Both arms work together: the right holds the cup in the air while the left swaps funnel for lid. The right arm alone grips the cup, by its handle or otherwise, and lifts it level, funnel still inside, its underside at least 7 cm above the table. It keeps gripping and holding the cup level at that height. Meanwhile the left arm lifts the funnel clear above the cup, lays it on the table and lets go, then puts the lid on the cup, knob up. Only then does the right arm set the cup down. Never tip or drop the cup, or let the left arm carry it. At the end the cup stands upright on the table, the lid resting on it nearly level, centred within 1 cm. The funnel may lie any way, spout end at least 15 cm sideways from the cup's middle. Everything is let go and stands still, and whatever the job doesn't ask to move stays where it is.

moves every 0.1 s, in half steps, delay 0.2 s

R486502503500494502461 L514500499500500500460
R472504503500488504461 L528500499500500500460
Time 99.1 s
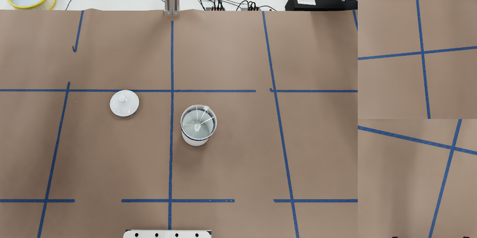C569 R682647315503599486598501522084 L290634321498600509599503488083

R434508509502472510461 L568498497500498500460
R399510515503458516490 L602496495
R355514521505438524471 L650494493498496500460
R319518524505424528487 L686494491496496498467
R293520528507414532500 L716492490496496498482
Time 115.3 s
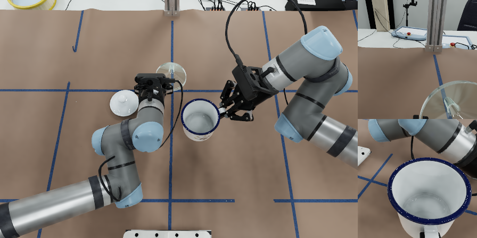C569 R531661314440577478466500594015 L481683360498550587600501501005

L500504500500500500522
L500502500500500500522
L500500500500500500522
L500500498500500500522
L500498498500500500517
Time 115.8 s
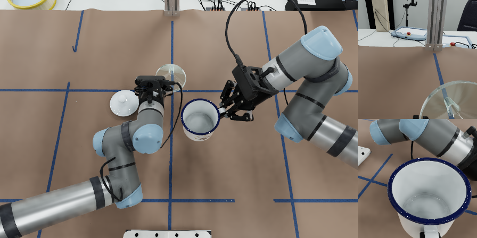C569 R531661314440577478466500594015 L481684360498549587600501501010

hold
hold
hold
hold
hold
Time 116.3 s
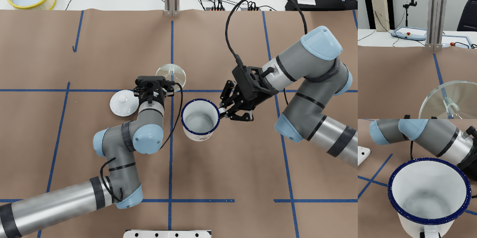C569 R531661314440577478466500594015 L481684360498549587600501501027

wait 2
L499494488
L501488476
L498470450494500500524
L493456430490500500524
L479448431474500499524
L467444437460500500524
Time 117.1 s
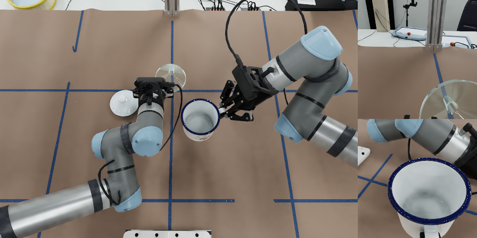C569 R531661314440577478466500594015 L481682356498550587600501501027

L448440448438500499515
L430436457422500500500
L416446460410500498500
L408456458402500499500
L402482455398500497500
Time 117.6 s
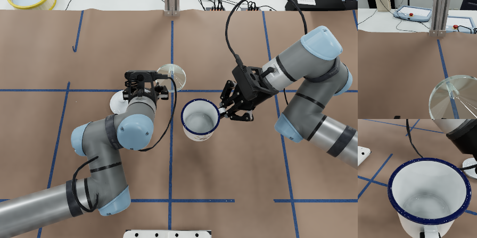C569 R531661314440577478466500594015 L474674348498572569600502501051

L398504455396500497500
L404524456404500496500
L410538460412500496500
L428536469430500497500
L445532477444500499500
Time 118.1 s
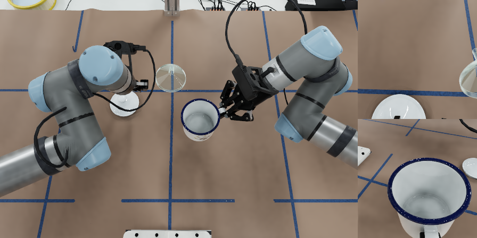C569 R531661314440577478466500594015 L459674341499597524600501500051

L465520486464500498500
L480512493478500499500
L490504498488500499500
L496502502
hold
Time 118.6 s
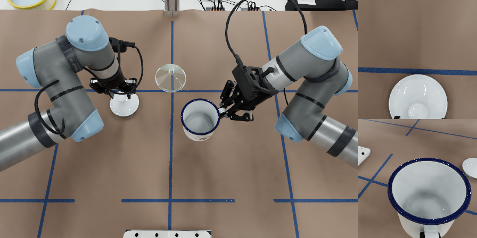C569 R531661314440577478466500594015 L452678338500600501600500500051

hold
hold
hold
hold
hold
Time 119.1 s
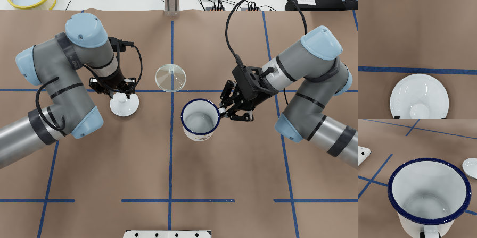C569 R531661314440577478466500594015 L452678339500600499600500500051

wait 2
L500506500
L500514502
L500522504
L500530504
L502528502
L502530500
L502530498
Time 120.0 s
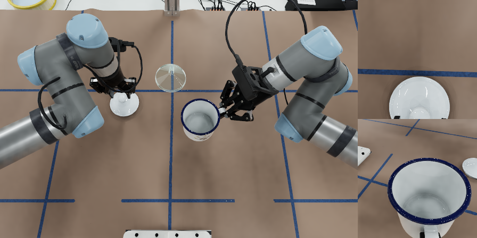C569 R531661314440577478466500594015 L452681340500600500600500500051

L502526498
L502528498
L502528498
L500524498
L500518496
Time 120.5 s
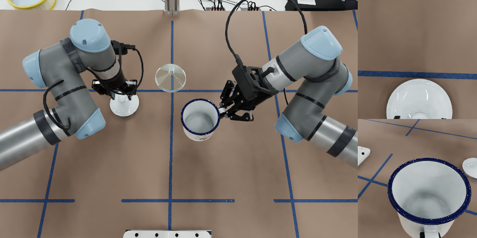C569 R531661314440577478466500594015 L452685340500600500600500500051

L500512496
L502506496
L502504496
L500504496
hold
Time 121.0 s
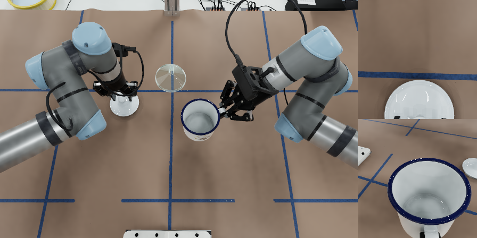C569 R531661314440577478466500594015 L452687340500600500600500500051

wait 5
L498500500500500500460
L498498500500500500460
L500498500500500500460
hold
L500496500500500500460
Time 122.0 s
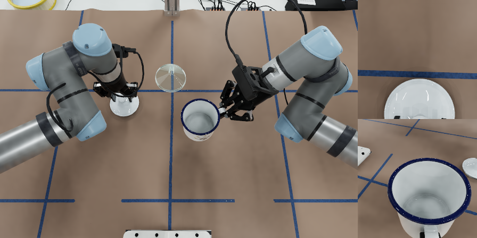C569 R531661314440577478466500594015 L452687339500600500600500500042

L500496500500500500469
L500484500500500500469
L500472500500500500469
L504440500
L508412498
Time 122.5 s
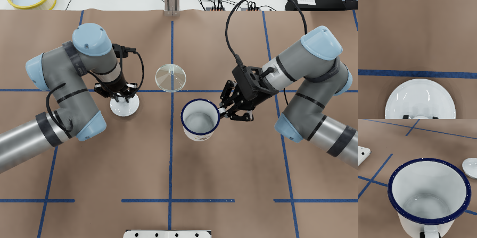C569 R531661314440577478466500594015 L452686339500600499600500500030

L526378489
L543350480
L573338469
L598332457
L616336447
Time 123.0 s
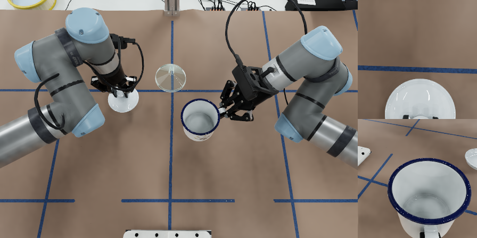C569 R531661314440577478466500594015 L455670337500600499600500500030

L627338440
L639348433
L647354431
L659374425
L668392420
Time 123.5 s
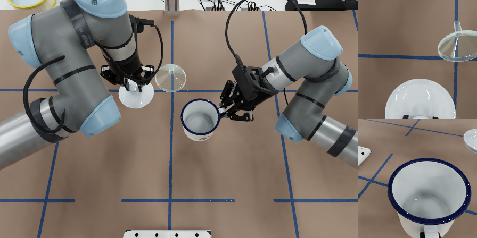C569 R531661314440577478466500594015 L474646329500600499600500500030

L678426416
L686454411
L672480418
L659496425
L627502440
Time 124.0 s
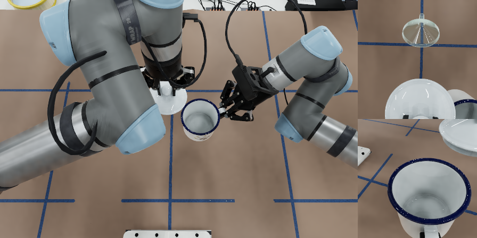C569 R531661314440577478466500594015 L499633317500600500600500500030

L600504453
L567504469
L541502480
L524502489
L514500495
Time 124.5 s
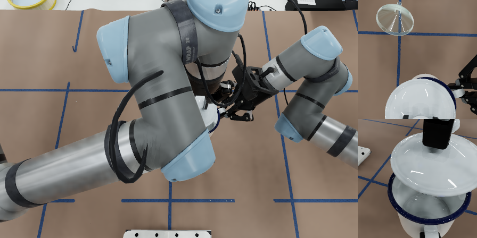C569 R531661314440577478466500594015 L515634310500600499600500500030

L508500498
L506500500
L504500500
hold
hold
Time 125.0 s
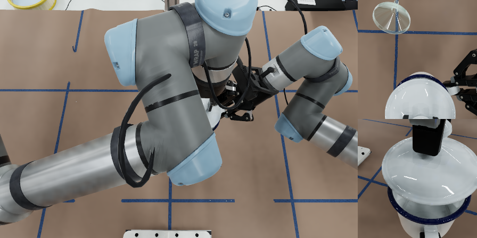C569 R531661314440577478466500594015 L516634309500600500600500500030

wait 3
L496512500
L494524500502500496490
L494536500
L492544498
L494542498
L496540498
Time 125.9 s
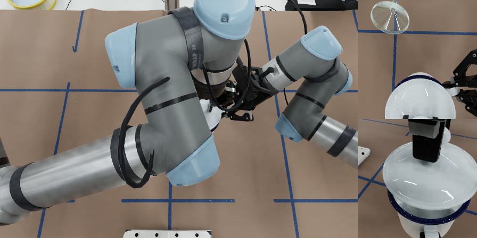C569 R531661314440577478466500594015 L516637309501600500600499500030

L496530500
L496522500
L496514500500500500521
L496508500500500500521
L496506500500500500521
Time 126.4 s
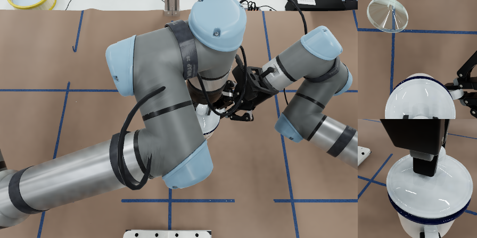C569 R531661314440577478466500594015 L516641309502600501600498500030

L496504500498500500521
L498504500498500500521
L498502500498500500506
L500500500
hold
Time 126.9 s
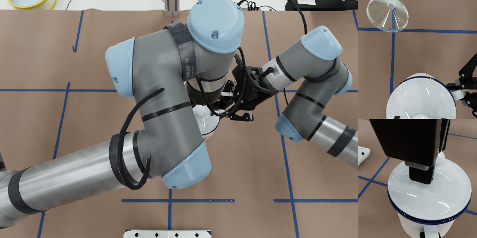C569 R531661314440577478466500594015 L516642309502600500600498500051

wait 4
R500510500 L502486500
R500520500 L502472500
R500544500 L492448500
R498566498 L484428499
R498588498 L448428498
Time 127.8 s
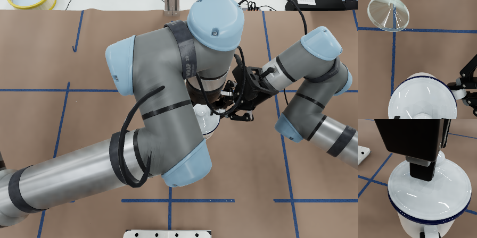C569 R531663314440577478466500594015 L515640309502600500600498500051

R498604498 L416434500
R498604498 L374448500
R498600498 L338460500
R498580498 L332468498
R498564498 L336474498
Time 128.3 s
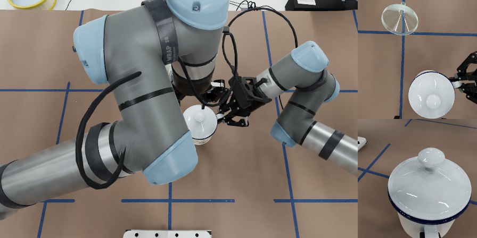C569 R531676314440577478466500594015 L504630309502600500600498500051

R498542498 L366480498
R496526498 L394484497
R496514498 L430490497
R496506498 L458494498
R498504498500500500530 L476498499
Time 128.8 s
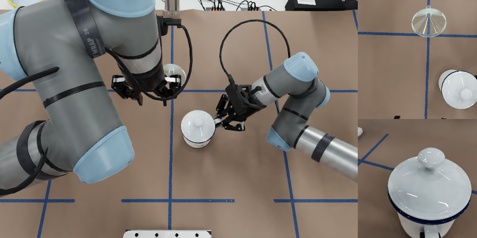C569 R531684314440577478466500594015 L484627309502600500600498500051

R498502498500500500530 L488500499
R498502498500500500530 L494500498
R498502498500500500530
R500500498500500500525
R500500500500500500508
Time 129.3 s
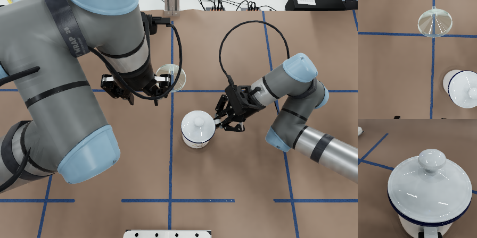C569 R531684314440577478466500594036 L481626309502600500600498500051

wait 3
R508490504
R516480505
R535456512
R555434521
R567416525
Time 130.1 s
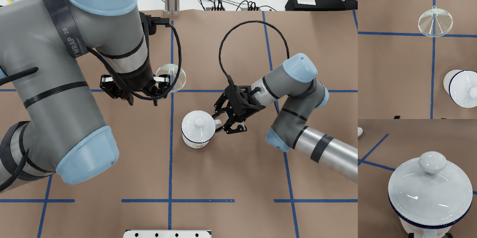C569 R531683314440577478466500594045 L481626309502600500600498500051

R577406528
R569414525
R559428521
R541450514
R526470509
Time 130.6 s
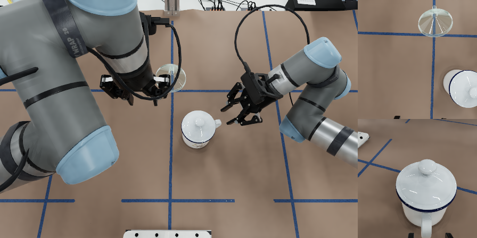C569 R541671318440577478466500594045 L481626309502600500600498500051

R514482505
R508492504
R506496502
R504498502
R504498502
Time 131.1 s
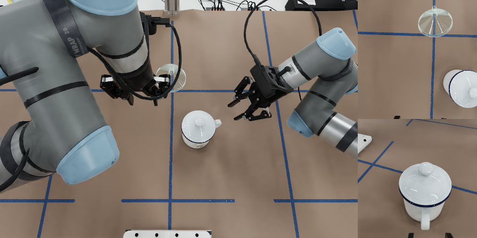C569 R544667319440577478466500594045 L481626309502600500600498500051

hold
hold
hold
hold
hold
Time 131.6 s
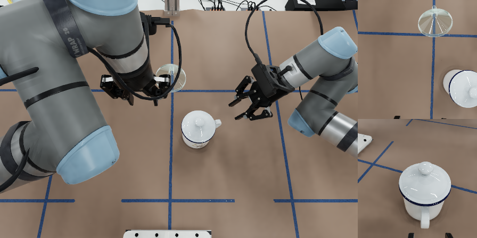C569 R544667319440577478466500594045 L481626309502600500600498500051

hold
hold
hold
hold
hold
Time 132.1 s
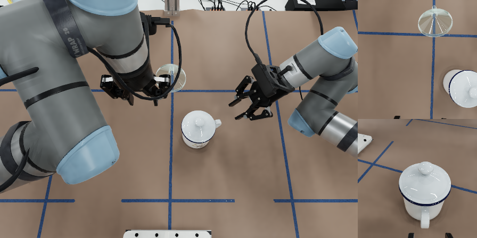C569 R544667319440577478466500594045 L481626309502600500600498500051

hold
hold
hold
hold
hold
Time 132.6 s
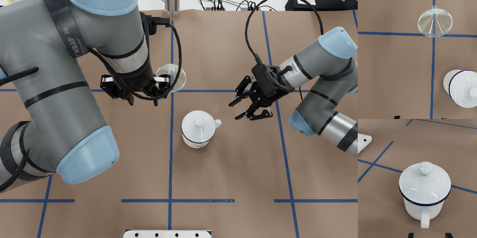C569 R544667319440577478466500594045 L481626309502600500600498500051

done
